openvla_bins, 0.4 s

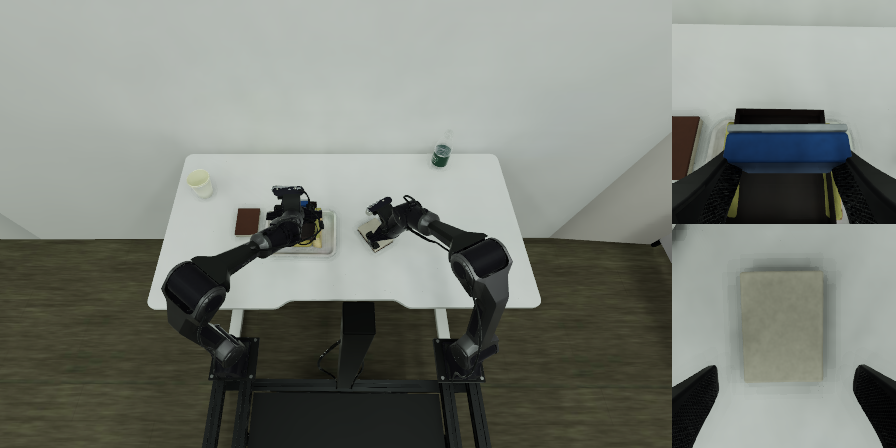R 151 36 1100, -14 30 94, 85 -45 27, 99. L -113 -45 1022, 1 -28 96, 100 -3 -2, 64. Camera 1033, 1 -50 -87

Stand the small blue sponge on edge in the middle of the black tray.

128 129 130 128 128 128 254 128 131 138 130 127 131 59
